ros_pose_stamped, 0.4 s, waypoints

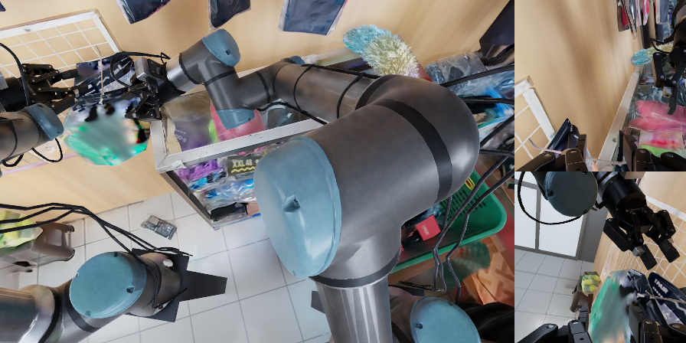R 406 404 209, -20 85 -48, 90 36 25, 47. L 447 538 241, 73 -55 -41, -67 -69 -26, 43. Camera 37 1 757, 38 9 -92, 14 -99 -4
right_pose: {position: {x: 0.4064, y: 0.4045, z: 0.2089}, orientation: {x: -0.431, y: -0.745, z: -0.369, w: 0.351}}
right_gripper: {position: 0.0471}
left_pose: {position: {x: 0.4469, y: 0.5382, z: 0.2410}, orientation: {x: 0.748, y: -0.379, z: 0.537, w: 0.096}}
left_gripper: {position: 0.0431}

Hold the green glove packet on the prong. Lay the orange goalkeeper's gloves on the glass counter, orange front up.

right_pose: {position: {x: 0.4812, y: 0.4704, z: 0.2028}, orientation: {x: -0.477, y: -0.728, z: -0.271, w: 0.412}}
right_gripper: {position: 0.0468}
left_pose: {position: {x: 0.5003, y: 0.5709, z: 0.2046}, orientation: {x: 0.820, y: -0.324, z: 0.438, w: 0.174}}
left_gripper: {position: 0.0433}
